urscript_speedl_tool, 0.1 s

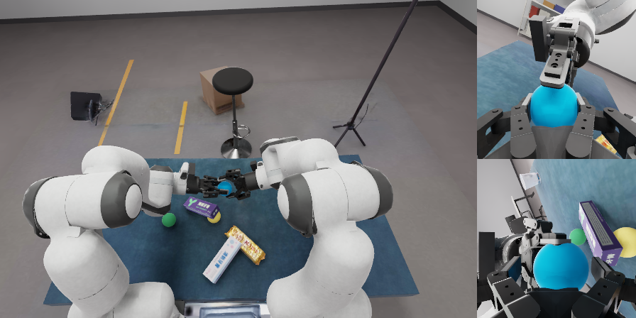R -86 878 536, -94 34 -3, 33 88 -34, 85. L -84 877 536, 96 26 4, 14 -40 -91, 48. Camera 1069, -2 79 62, 100 3 0

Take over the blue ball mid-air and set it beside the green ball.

speedl(in_tool([-0.012, 0.007, -0.106, -0.04, -0.01, 0.03]), a=5) # right
rq_move(0) # right
speedl(in_tool([-0.006, -0.011, -0.018, 0.00, 0.00, 0.00]), a=5) # left
rq_move(231) # left
